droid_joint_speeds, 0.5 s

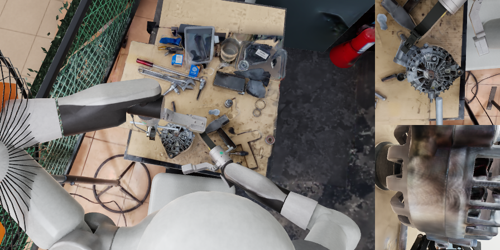R joints 23 34 -80 -91 -49 22 -10, 386 46 73, 69 66 -30, 22 21 95, 22. L joints -121 43 126 -118 -49 58 -51, 321 174 256, -2 2 -100, -100 2 2, 8. Camera 159 43 1103, 21 3 -98, 14 -99 0

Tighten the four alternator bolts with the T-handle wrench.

[0.00, 0.00, 0.00, 0.00, 0.00, 0.00, 0.00, 1.00, -0.05, -0.04, 0.05, -0.01, -0.08, -0.01, 0.07, 1.00]
